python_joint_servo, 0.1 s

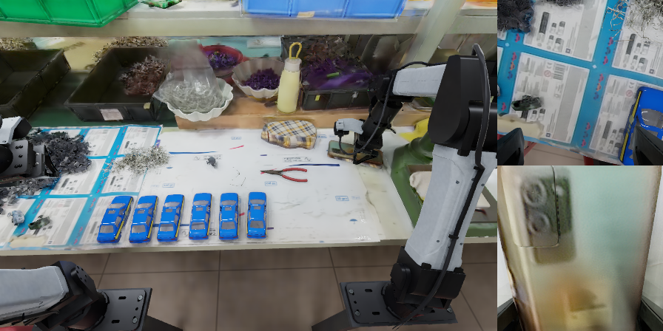R joints -9 125 94 -58 -5 -80, 412 -360 15, 2 8 -100, 94 -33 -1, 76. L joints 35 72 62 -62 7 19, 227 446 160, 33 8 -94, 26 -97 0, 73. Camera -79 0 549, 64 -2 -77, -3 -100 0
right.servo_j([-0.159, 2.181, 1.635, -1.014, -0.090, -1.389])
right.gripper.move(0.076)
left.servo_j([0.619, 1.250, 1.089, -1.088, 0.123, 0.337])
left.gripper.move(0.073)

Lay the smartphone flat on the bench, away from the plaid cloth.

right.servo_j([-0.159, 2.159, 1.662, -1.036, -0.091, -1.390])
right.gripper.move(0.089)
left.gripper.move(0.074)
